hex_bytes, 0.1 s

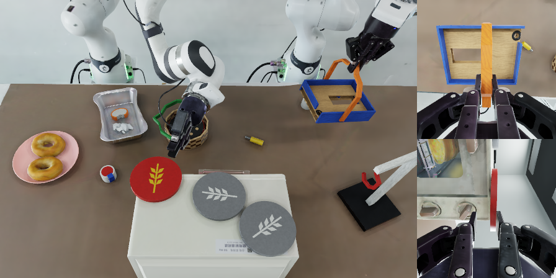R -73 700 481, -33 3 -94, -3 -100 -3, 28. L 410 573 673, -13 99 -2, -97 -13 -19, 15. Camera 887, 2 80 59, 100 -3 0

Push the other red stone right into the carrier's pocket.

800800800800800800ADF800800800800800800FEB
